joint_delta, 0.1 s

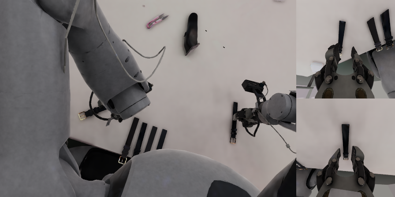R joints 35 -61 -80 -98 53 10 25, 369 -314 31, 0 0 -100, 18 -98 0, 34. L joints 152 69 -122 -126 -42 33 -17, 230 150 58, 0 -1 -100, -61 -79 1, 33. Camera 78 225 885, 26 -20 -94, 30 -91 28

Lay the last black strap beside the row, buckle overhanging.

R471497507519501498489499 L500530537530569440483501
